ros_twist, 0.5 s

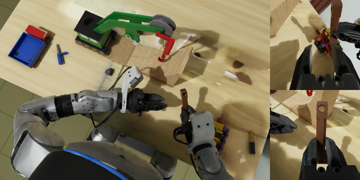R 235 -106 112, 70 52 -49, 62 -79 6, 15. L 228 -36 93, 42 -89 -17, -56 -40 73, 31. Camera 107 -5 712, 19 9 -98, 43 -90 0

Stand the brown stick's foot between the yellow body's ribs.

right_twist: {linear: {x: -0.009, y: 0.020, z: -0.042}, angular: {x: 0.02, y: -0.06, z: 0.02}}
right_gripper: {position: 0.000}
left_twist: {linear: {x: 0.000, y: -0.002, z: 0.000}, angular: {x: 0.00, y: 0.00, z: 0.00}}
left_gripper: {position: 0.032}
